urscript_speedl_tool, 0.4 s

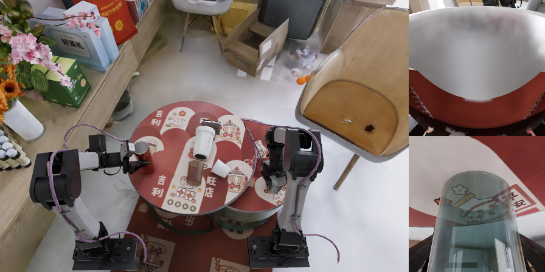R 324 982 384, 15 85 -51, 96 -1 26, 64. L -226 870 457, 93 26 27, 28 -2 -96, 61. Camera 975, 1 84 54, 100 -2 0

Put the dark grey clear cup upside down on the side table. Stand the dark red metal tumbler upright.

speedl(in_tool([-0.001, 0.000, 0.001, -0.01, 0.00, 0.00]), a=5) # right
rq_move(189) # right
speedl(in_tool([-0.002, -0.001, -0.001, 0.00, 0.00, 0.00]), a=5) # left
rq_move(199) # left
